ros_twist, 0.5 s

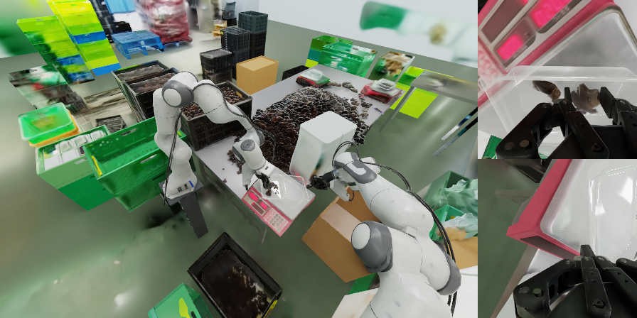R 535 -41 128, -41 50 -77, -49 59 64, 0. L 356 108 132, 31 -23 -92, 58 81 -1, 41. Camera -131 -254 994, 40 54 -74, 80 -60 0

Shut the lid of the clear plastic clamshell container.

right_twist: {linear: {x: -0.005, y: 0.002, z: -0.022}, angular: {x: 0.00, y: 0.00, z: 0.00}}
right_gripper: {position: 0.000}
left_twist: {linear: {x: -0.002, y: 0.002, z: -0.026}, angular: {x: 0.00, y: 0.00, z: 0.00}}
left_gripper: {position: 0.040}
